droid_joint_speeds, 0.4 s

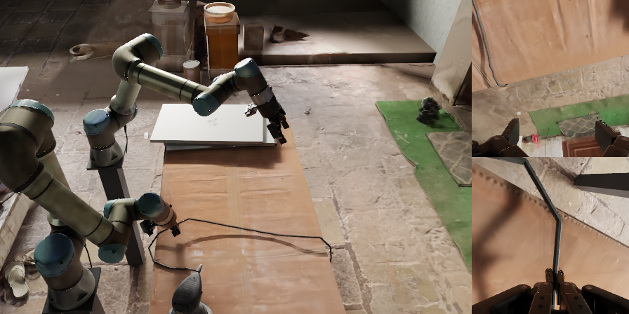R joints 85 -91 150 -156 -64 -27, 344 -124 39, 15 45 -88, -44 83 34, 6. L joints 56 -59 63 -124 -82 -14, 781 24 333, 50 -15 -85, 30 95 1, 88. Camera 495 -1094 1212, 7 75 -65, 100 -9 0

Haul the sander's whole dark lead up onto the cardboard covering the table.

[0.00, 0.00, 0.00, 0.00, 0.00, 0.00, 1.00, -0.22, 0.83, -0.60, -0.27, 0.01, 0.00, 0.00]
